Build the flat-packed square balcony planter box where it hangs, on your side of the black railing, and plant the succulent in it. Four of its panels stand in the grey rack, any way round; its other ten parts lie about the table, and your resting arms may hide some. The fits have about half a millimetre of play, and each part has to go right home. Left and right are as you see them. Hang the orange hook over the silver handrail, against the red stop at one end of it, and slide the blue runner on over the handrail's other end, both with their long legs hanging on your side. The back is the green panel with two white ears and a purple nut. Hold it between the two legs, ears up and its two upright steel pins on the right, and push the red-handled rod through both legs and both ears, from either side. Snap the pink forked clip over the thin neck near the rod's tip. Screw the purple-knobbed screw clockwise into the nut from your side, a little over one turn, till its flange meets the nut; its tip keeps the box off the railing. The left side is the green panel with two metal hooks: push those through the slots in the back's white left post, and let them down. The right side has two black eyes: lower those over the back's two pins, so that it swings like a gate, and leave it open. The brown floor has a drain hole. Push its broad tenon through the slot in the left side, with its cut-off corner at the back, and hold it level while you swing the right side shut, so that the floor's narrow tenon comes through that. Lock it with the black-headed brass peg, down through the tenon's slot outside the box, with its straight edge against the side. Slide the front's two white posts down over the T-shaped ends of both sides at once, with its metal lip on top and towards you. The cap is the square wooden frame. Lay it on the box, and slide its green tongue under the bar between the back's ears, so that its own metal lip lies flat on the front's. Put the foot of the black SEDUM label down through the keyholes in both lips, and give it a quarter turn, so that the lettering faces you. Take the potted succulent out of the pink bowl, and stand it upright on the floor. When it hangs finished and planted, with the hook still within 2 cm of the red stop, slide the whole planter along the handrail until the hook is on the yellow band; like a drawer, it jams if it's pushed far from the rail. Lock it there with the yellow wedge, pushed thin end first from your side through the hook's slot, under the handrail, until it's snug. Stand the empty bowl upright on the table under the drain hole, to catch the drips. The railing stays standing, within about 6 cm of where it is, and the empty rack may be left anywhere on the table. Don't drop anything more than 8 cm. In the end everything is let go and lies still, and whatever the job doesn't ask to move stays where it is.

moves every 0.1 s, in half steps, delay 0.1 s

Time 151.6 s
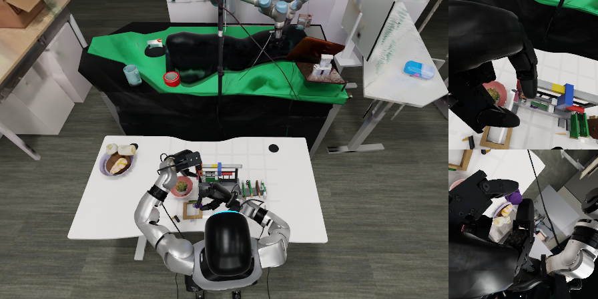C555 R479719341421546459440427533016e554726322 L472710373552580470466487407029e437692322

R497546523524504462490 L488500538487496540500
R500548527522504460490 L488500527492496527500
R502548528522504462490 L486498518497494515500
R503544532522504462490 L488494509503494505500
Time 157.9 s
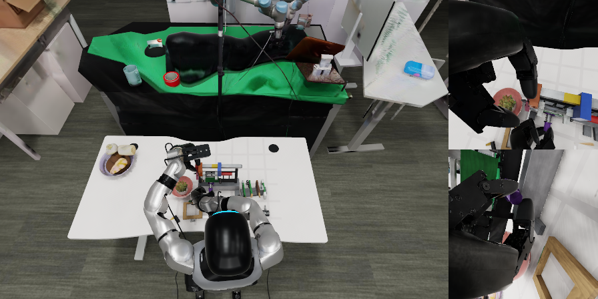C555 R484763370550540577433574505016e522709334 L471710379535587465472474408029e445686328

R497500503501498512490
R497500505499500513490
R497500505499498513490
R497500503499498513490
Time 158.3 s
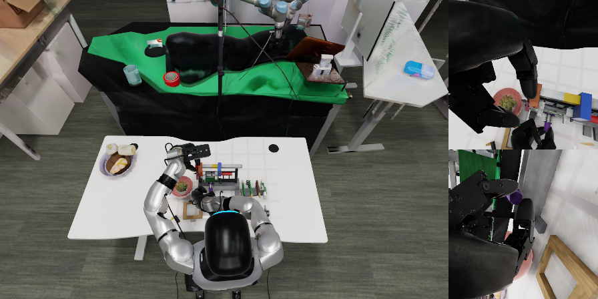C555 R484763370547542577430571504016e524710335 L471710379535587465472474408029e445686328

R497498503500498510490
R497498503502500508490
R497498503
R497498503
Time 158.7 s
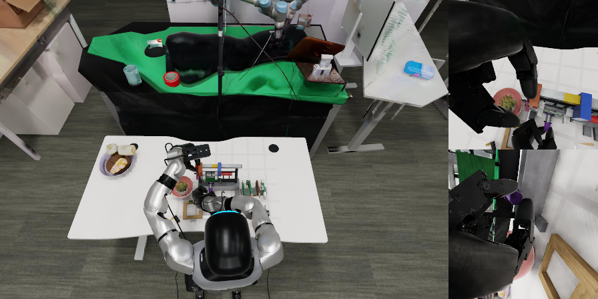C555 R484763370545544577427568504016e525710335 L471710379535587465472474408029e445686328

R497498503
R497498503
R497498503
R497498503
R497498503
R497498503
R497498503
R497498503
R497498503
R498498500500500498490
R498498499499502494490
R500498498500504492490
R501498498500506490490
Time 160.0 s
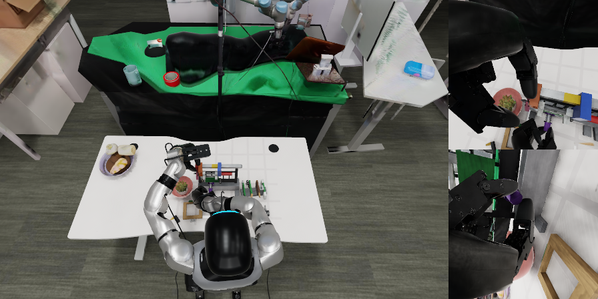C555 R484763370547543577429570505016e524710335 L471710379535587465472474408029e445686328

R501498498500506490490
R503498495497506488490
R505500495497506488490
R504502493497506488490
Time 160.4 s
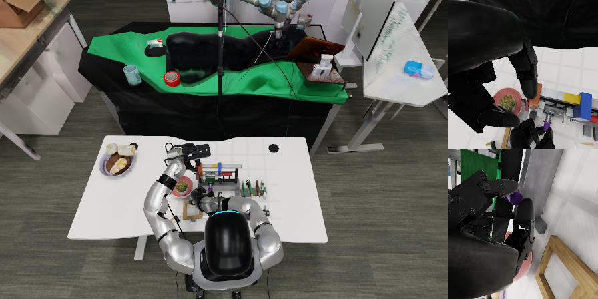C555 R484762370551539577433574507016e522710334 L471710379535587465472474408029e445686328

R505502495498506492490
R505502497497504495490
R501502496
R503502497
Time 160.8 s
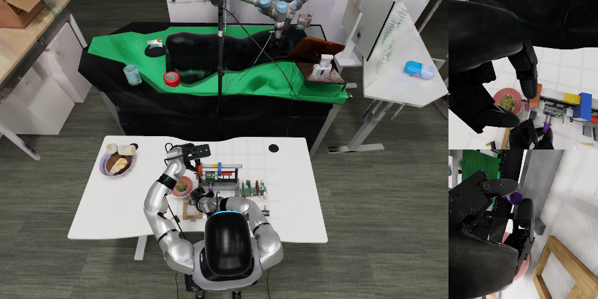C555 R484762370553538576435576508016e521710333 L471710379535587465472474408029e445686328

R503502497
R499502496
hold
hold
